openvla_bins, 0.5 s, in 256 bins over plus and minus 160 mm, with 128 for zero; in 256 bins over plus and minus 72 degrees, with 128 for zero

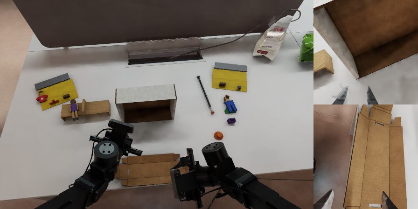R 59 241 658, -73 27 62, -13 -96 27, 54. L -121 90 705, 12 -56 82, 94 32 8, 19. Camera 748, 0 -51 -86

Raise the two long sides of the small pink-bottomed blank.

114 135 123 138 131 127 145 144 178 118 99 142 187 24
